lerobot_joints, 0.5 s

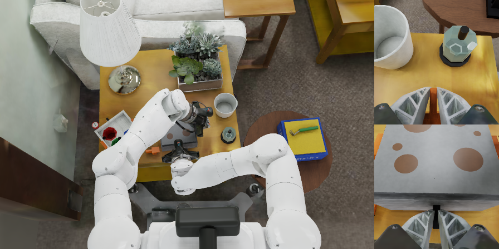R joints -27 -83 -28 -88 115 -16 -65, 393 57 40, 58 5 -82, 9 -100 0, 9. L joints 38 -76 -21 -49 -9 23 -54, 495 -61 69, 4 -50 -86, -100 -9 0, 8. Camera -11 26 1423, 35 0 -94, -4 -100 -1
{"right_j1.pos": -27.3, "right_j2.pos": -82.6, "right_j3.pos": -27.9, "right_j4.pos": -88.0, "right_j5.pos": 115.5, "right_j6.pos": -16.0, "right_j7.pos": -65.0, "right_grip.pos": 8, "left_j1.pos": 37.6, "left_j2.pos": -76.3, "left_j3.pos": -20.6, "left_j4.pos": -49.5, "left_j5.pos": -9.0, "left_j6.pos": 22.9, "left_j7.pos": -53.5, "left_grip.pos": 7}

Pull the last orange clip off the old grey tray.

{"right_j1.pos": -27.3, "right_j2.pos": -82.6, "right_j3.pos": -27.9, "right_j4.pos": -88.0, "right_j5.pos": 115.5, "right_j6.pos": -16.0, "right_j7.pos": -65.0, "right_grip.pos": 0, "left_j1.pos": 37.1, "left_j2.pos": -78.1, "left_j3.pos": -20.5, "left_j4.pos": -47.9, "left_j5.pos": -8.9, "left_j6.pos": 23.2, "left_j7.pos": -53.2, "left_grip.pos": 0}
